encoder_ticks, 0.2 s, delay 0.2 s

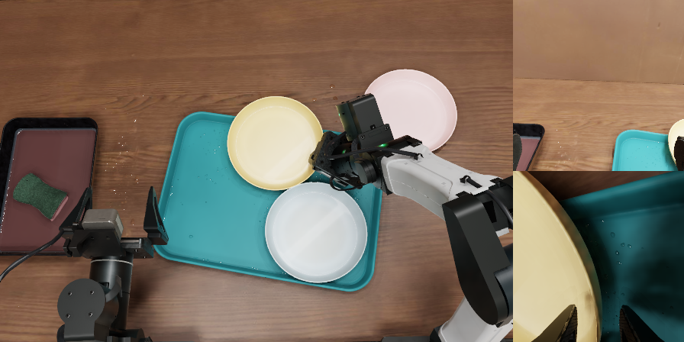R joints 21 106 53 -12 -17 47, 349 -70 32, 28 41 -87, -31 -82 -49, 28. L joints 3 0 2 -5 4 -2, 241 249 205, 100 -2 -5, -2 -100 3, 94. Camera 28 32 918, 33 2 -95, -2 -100 -2
2285,3254,2650,1917,1855,2582,28,2078,2052,2071,1997,2088,2028,94

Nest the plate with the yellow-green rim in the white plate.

2288,3252,2650,1921,1876,2581,29,2078,2052,2071,1997,2088,2028,94
